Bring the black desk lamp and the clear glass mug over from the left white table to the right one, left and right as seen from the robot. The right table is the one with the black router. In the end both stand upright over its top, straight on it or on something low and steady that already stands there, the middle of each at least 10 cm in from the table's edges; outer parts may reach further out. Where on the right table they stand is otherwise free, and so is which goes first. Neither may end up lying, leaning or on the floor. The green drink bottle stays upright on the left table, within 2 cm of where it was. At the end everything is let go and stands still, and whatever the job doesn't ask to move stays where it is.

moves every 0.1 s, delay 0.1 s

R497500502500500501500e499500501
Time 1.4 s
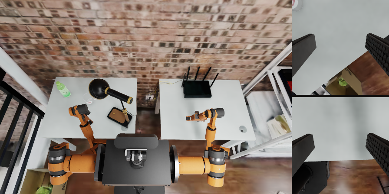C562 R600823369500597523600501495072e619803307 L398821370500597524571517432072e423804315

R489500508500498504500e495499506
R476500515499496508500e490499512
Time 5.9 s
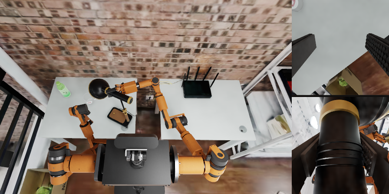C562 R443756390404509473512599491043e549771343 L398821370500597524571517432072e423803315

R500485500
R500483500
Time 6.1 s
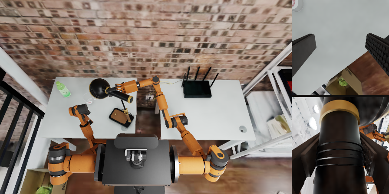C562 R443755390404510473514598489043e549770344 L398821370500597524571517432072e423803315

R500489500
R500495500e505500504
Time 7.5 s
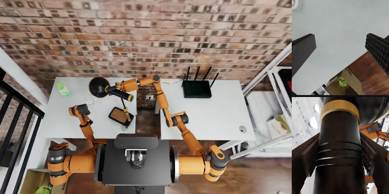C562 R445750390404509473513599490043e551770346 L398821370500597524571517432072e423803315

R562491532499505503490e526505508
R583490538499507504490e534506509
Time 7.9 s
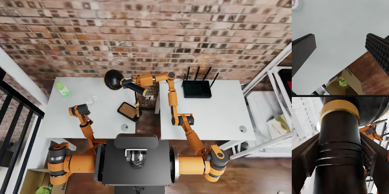C562 R474746403402504481506599488043e562772349 L398821370500597524571517432072e423803315

R630498531500513502490e553508504
R639501521500514501490e557508501
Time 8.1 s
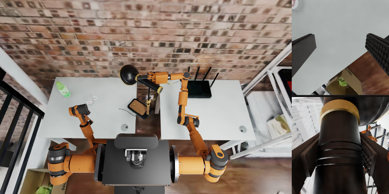C562 R500745411401502489503599487043e573774350 L398821370500597524571517432072e423803315

R644503509500516500490e560507497
R640506496500517499490e560506493
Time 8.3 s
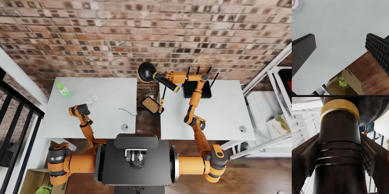C562 R530745414400501500501599487043e585775350 L398821370500597524571517432072e423803315

R635508484500517498490e559504490
R625508473499517497490e557501488
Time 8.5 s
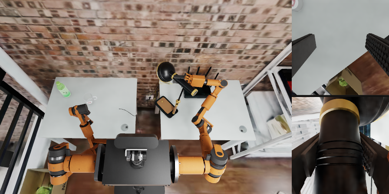C562 R560746413401502513500599488043e598777348 L398821370500597524571517432072e423803315

R612507466498516496490e553499485
R598507461498515496490e549498484
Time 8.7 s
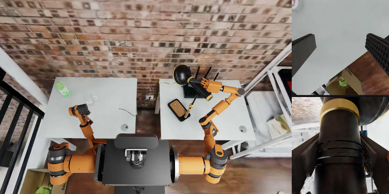C562 R585747406403504525501599487043e609777345 L398821370500597524571517432072e423803315

R581505461498513497490e541498484
R563504465499511498490e533498485
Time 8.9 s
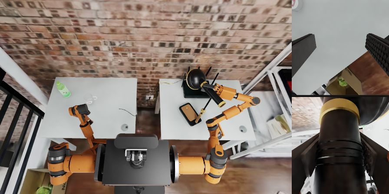C562 R605748398406507534502599485043e619776342 L398821370500597524571517432072e423803315

R543503474499508498490e523498489
R524502485499505499490e513499494
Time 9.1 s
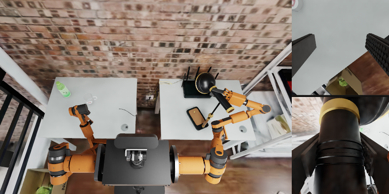C562 R616749391409508541502599485043e625776340 L398821370500597524571517432072e423803315

R509500494e505500497
hold
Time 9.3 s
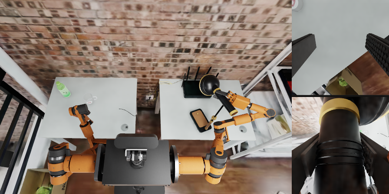C562 R620749388410509544502599484043e628775338 L398821370500597524571517432072e423803315

hold
hold
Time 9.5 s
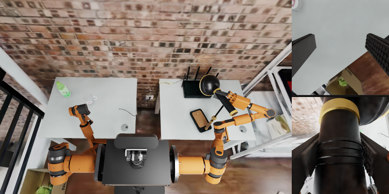C562 R620749388410509544502599484043e628776338 L398821370500597524571517432072e423803315

hold
R500509500e499505496
R500524500e498514489
R500526500e498515487
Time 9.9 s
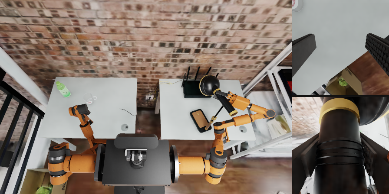C562 R621752388411509544503599484043e628777337 L398821370500597524571517432072e423803315

R500514500e499508493
R500502500
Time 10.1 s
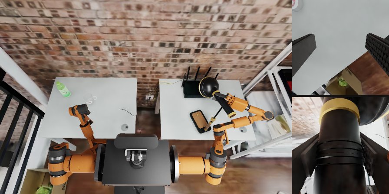C562 R621756388411509544502599485043e627779335 L398821370500597524571517432072e423803315

hold
hold
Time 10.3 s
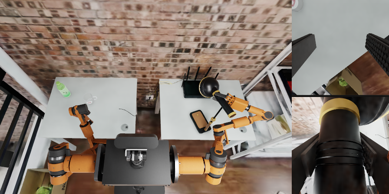C562 R621756388411509545502599485043e628780334 L398821370500597524571517432072e423803315

hold
R500501500500500500530
R500500500500500500530
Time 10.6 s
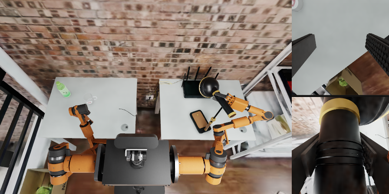C562 R621756388411509545502599485043e628780334 L398821370500597524571517432072e423803315

R500500500500500500528
R500500500499500500512
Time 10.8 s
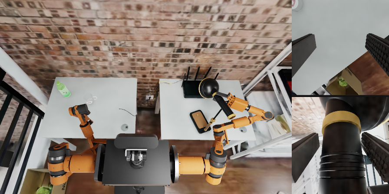C562 R621756388411509545503599487065e627780334 L398821370500597524571517432072e423803315

hold
hold
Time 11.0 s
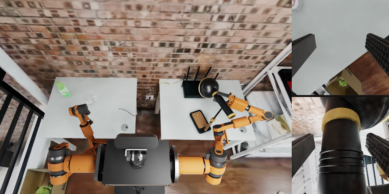C562 R621756388411509545503599486070e627780334 L398821370500597524571517432072e423803315

hold
hold
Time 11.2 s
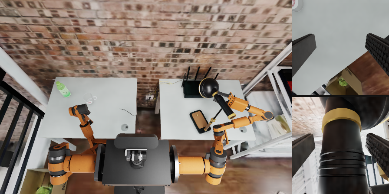C562 R621756388411509545503599486070e628779334 L398821370500597524571517432072e423803315

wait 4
R517500492e515496494
R548498477e543487481
R555496473e548484476
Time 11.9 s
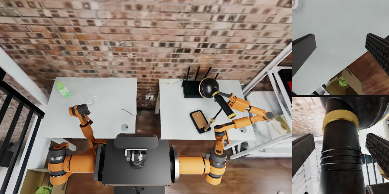C562 R627756386411508544502599486070e632778332 L398821370500597524571517432072e423803315

R528497485e525491487
R506499496
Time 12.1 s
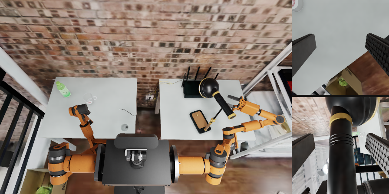C562 R637755381411509546502599486071e641775328 L398821370500597524571517432072e423803315

hold
hold
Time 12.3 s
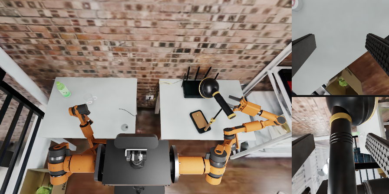C562 R638754380411509546502599486071e642775328 L398821370500597524571517432072e423803315

hold
L497500507500501500500e495499503
L488499526502503501500e483497513
L477497548504506501500e468494523
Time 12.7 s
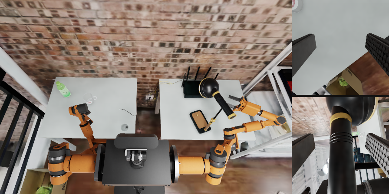C562 R638754380411509546502599486071e642775328 L397821373500597524570517431072e421803317

L469495563504507499500e456488532
L464493569504506496500e448482535
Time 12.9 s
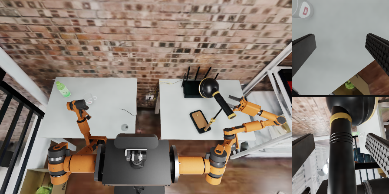C562 R638754380411509546502599486071e642775328 L391821384501596526566519428072e414801322

L461488570506505493500e443477534
L463484562507503491500e446475528
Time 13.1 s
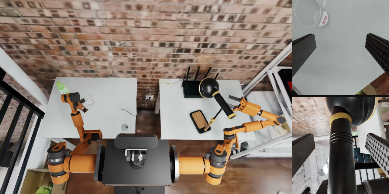C562 R638754380411509546502599486071e642775328 L384819399506595529564519425072e403797330

L466482553506500489500e451475523
L474482540505499489500e461478517
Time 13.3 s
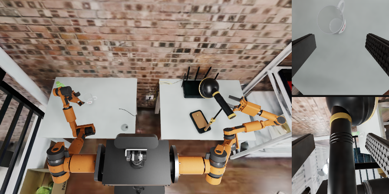C562 R638754380411509546502599486071e642775328 L376816412514593534564517425072e392792335

L484487523504499493500e477486509
L493494508e492495503
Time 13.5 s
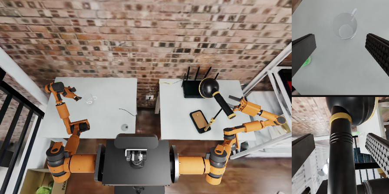C562 R638754380411509546502599486071e642775328 L371813419520591537566516426072e384788338

L498499502
hold
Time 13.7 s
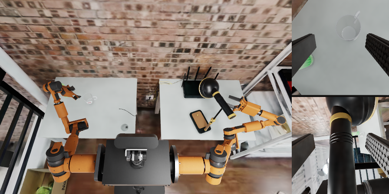C562 R638754380411509546502599486071e642775328 L370812421521590538566515427072e383787339

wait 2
L501503501501501499500e498502497
L503511505503501496500e493508489
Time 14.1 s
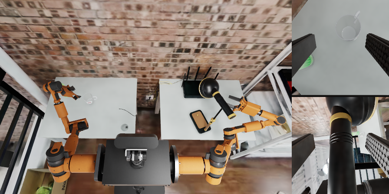C562 R638754380411509546502599486071e642775328 L371812421521590538566515427072e383788339

L505521509506500492500e486514478
L506527510508499488500e481518469
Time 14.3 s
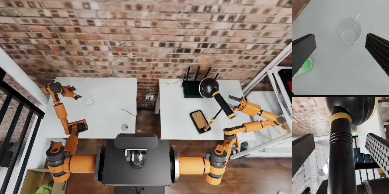C562 R638754380411509546502599486071e642775328 L372815423526587541566515426072e381789336

L507526510509498484500e478518464
L503525507509495482500e476517460
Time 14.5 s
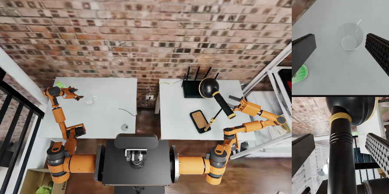C562 R638754380411509546502599486071e642775328 L374821425534581547568513428072e377793329

L498519504508493483500e478514460
L494513501507492485500e480510464
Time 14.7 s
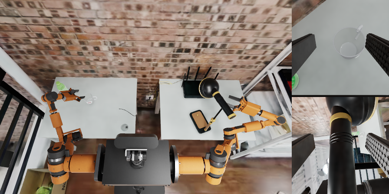C562 R638754380411509546502599486071e642775328 L374825427542573554572508432072e372797320

L491509500505493488500e484507470
L493506499503495492500e490503482
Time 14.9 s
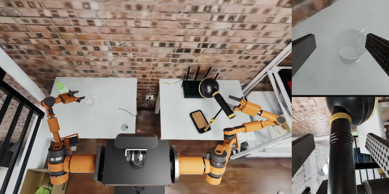C562 R638754380411509546502599486071e642775328 L373828427547566559577503436072e368799313

L497502499501498497500e497502493
hold
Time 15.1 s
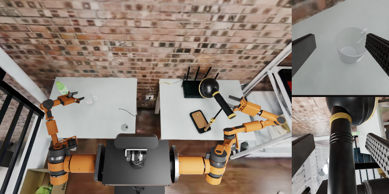C562 R638754380411509546502599486071e642775328 L371829427548562562579501438072e366800310

hold
hold
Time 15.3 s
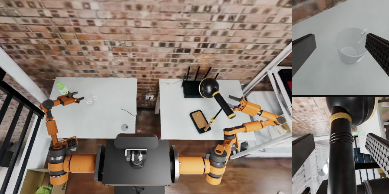C562 R638754380411509546502599486071e642775328 L371829427548562562579501439072e366800310

hold
L502509507e503500504
L508528520e509499511
L513542527e514499516
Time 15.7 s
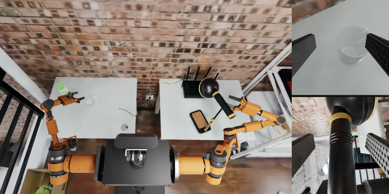C562 R638754380411509546502599486071e642775328 L372833429548562562579500439072e367799311

L513535520e512499514
L506515509e506500506
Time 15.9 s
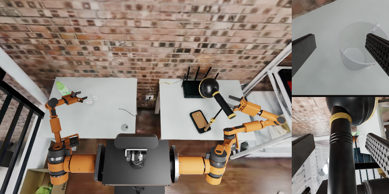C562 R638754380411509546502599486071e642775328 L375841434548562562579500439072e369799314

L502502503
hold
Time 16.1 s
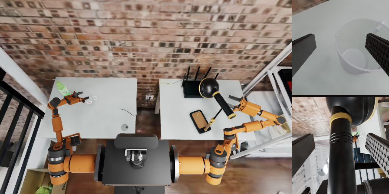C562 R638754380411509546502599486071e642775328 L376844436548562562579500439072e371799315

hold
hold
L500500499500500500460
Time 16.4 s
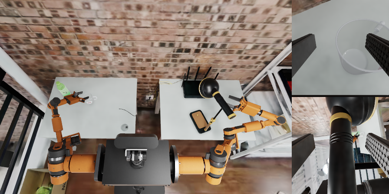C562 R638754380411509546502599486071e642775328 L376844436548562562579500439072e371799316

L500500500500500500460
L500500500500500500460
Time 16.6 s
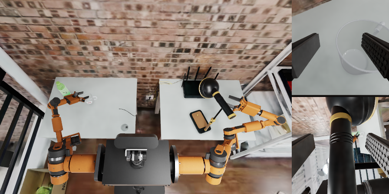C562 R638754380411509546502599486071e642775328 L376843436548562562579500439053e371799316

L500500500500500500460
L500501500500500500476
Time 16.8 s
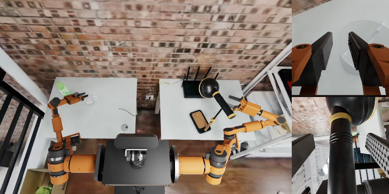C562 R638754380411509546502599486071e642775328 L376843436548562562579500439017e371799316

L500500500500500500492
L500499500500500500493
